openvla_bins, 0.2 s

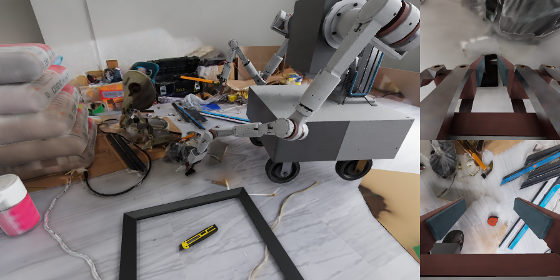R 67 -326 1425, -26 85 45, -8 -49 87, 78. L -114 155 1173, -34 54 77, 78 -31 55, 24. Camera 733, 0 -87 -49

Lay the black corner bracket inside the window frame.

128 128 128 128 128 128 255 127 127 127 128 128 128 1
